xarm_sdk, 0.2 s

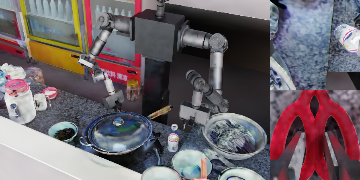R 291 -147 30, 13 40 -91, 95 -31 0, 17. L 459 417 257, 2 -2 -100, 1 -100 2, 80. Camera 1718 737 1381, -73 -39 -56, -47 88 0
right.set_servo_cartesian([290.7, -146.5, 30.3, -179.9, -25.0, 71.7])
right.set_gripper_position(183)
left.set_servo_cartesian([459.3, 417.3, 256.6, 178.6, -1.3, 0.5])
left.set_gripper_position(850)

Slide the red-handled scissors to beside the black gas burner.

right.set_servo_cartesian([288.1, -130.7, 31.1, -179.7, -25.4, 73.5])
right.set_gripper_position(0)
left.set_servo_cartesian([459.3, 417.3, 256.7, 178.6, -1.3, 0.4])
